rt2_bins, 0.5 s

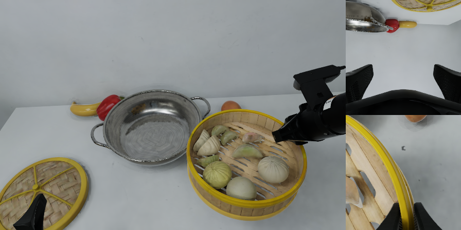R 339 -198 166, 49 22 -84, 36 -93 -4, 8. L 183 299 193, 98 4 -20, -4 100 -3, 100. Camera 9 7 551, 72 5 -70, 1 -100 -7

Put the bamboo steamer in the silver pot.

0 167 170 129 130 129 116 255 128 128 128 128 128 128 0
